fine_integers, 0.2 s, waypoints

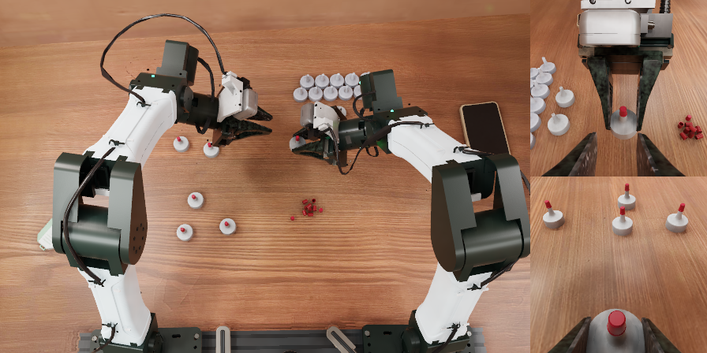R 377 -41 84, 7 86 -50, 99 -10 -4, 32. L 386 25 156, -5 -92 -40, -100 6 -1, 26. Camera 27 9 911, 32 2 -95, -1 -100 -3
37701,-4053,8421,-16811,-14900,-9356,3150,38644,2454,15611,14444,-15489,9619,2640

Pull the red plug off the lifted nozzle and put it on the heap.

37385,-3567,8521,-16235,-15003,-9561,1964,37936,1837,14006,14656,-15362,9211,2606
